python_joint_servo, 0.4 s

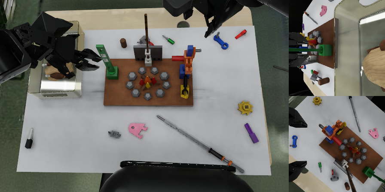R joints -99 -27 102 -74 -21 4 87, 517 -96 214, -15 8 -99, 76 65 -7, 72. L joints 58 137 12 -93 -104 24 44, 452 206 120, -2 -71 -70, 100 -2 -1, 21. Camera 137 8 821, 29 6 -96, 1 -100 -6
right.servo_j([-1.719, -0.466, 1.784, -1.283, -0.366, 0.077, 1.522])
right.gripper.move(0.072)
left.servo_j([1.010, 2.388, 0.215, -1.620, -1.812, 0.414, 0.772])
left.gripper.move(0.021)

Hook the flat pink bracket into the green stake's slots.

right.servo_j([-1.842, -0.612, 1.715, -1.484, -0.352, -0.054, 1.529])
left.servo_j([0.788, 2.214, 0.062, -1.609, -1.885, 0.452, 0.975])
left.gripper.move(0.022)
